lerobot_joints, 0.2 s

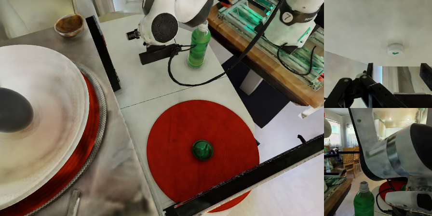R joints -36 33 8 -124 -78 130 148, 407 -374 67, -24 -67 -70, 94 -34 0, 68. Camera 768 160 696, -28 -33 -90, -75 66 0
{"j1.pos": -35.8, "j2.pos": 33.0, "j3.pos": 7.5, "j4.pos": -123.5, "j5.pos": -77.9, "j6.pos": 130.1, "j7.pos": 147.5, "grip.pos": 82}

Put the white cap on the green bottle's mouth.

{"j1.pos": -37.1, "j2.pos": 35.9, "j3.pos": 7.3, "j4.pos": -119.4, "j5.pos": -75.1, "j6.pos": 130.0, "j7.pos": 145.3, "grip.pos": 82}
